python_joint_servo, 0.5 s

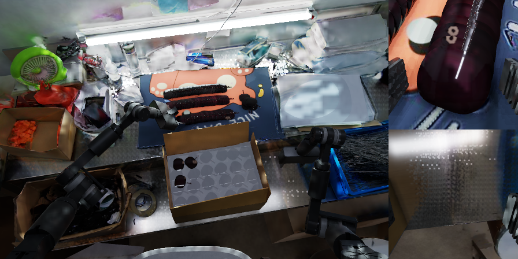R joints -70 75 101 -108 13 130 -7, 476 -436 173, 0 0 -100, -1 -100 0, 80. L joints -138 -91 143 -55 -59 53 30, 719 58 175, 23 -63 -74, -90 -42 7, 68. Camera 53 -19 1314, 47 0 -88, -2 -100 -2
right.servo_j([-1.222, 1.303, 1.769, -1.886, 0.229, 2.275, -0.126])
right.gripper.move(0.080)
left.servo_j([-2.400, -1.594, 2.490, -0.958, -1.022, 0.928, 0.523])
left.gripper.move(0.068)

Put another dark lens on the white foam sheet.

left.servo_j([-2.395, -1.599, 2.487, -0.940, -1.024, 0.918, 0.539])
left.gripper.move(0.066)
